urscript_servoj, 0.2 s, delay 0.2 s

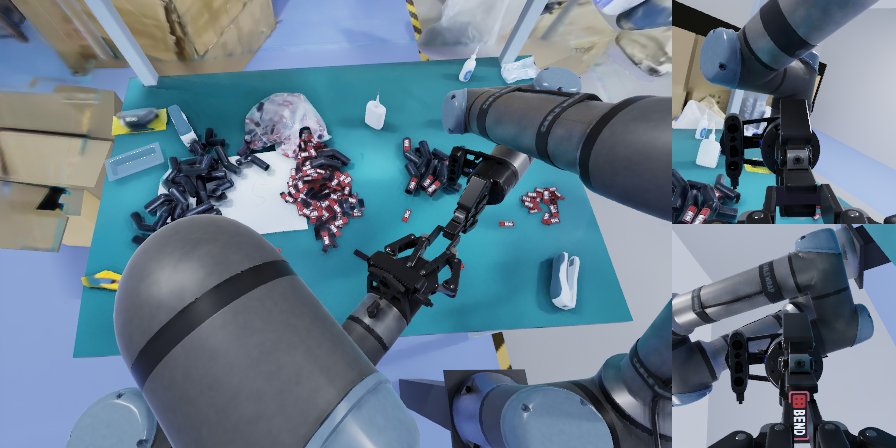R joints -84 -121 -102 -146 137 -80, 304 -204 204, -74 66 10, -27 -15 -95, 13. L joints -140 -125 -138 78 98 -18, 291 -192 204, 74 -66 -10, -62 -73 29, 33. Camera 82 -2 761, 39 0 -92, -1 -100 0
servoj([-1.4713, -2.1119, -1.7752, -2.5525, 2.3966, -1.3938]) # right
rq_move(217) # right
servoj([-2.4383, -2.1890, -2.4141, 1.3534, 1.7071, -0.3163]) # left
rq_move(159) # left

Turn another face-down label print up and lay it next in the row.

servoj([-1.5053, -2.1088, -1.7382, -2.5001, 2.3642, -1.3619]) # right
rq_move(254) # right
servoj([-2.4290, -2.0292, -2.4886, 1.1243, 1.6940, -0.3291]) # left
rq_move(103) # left
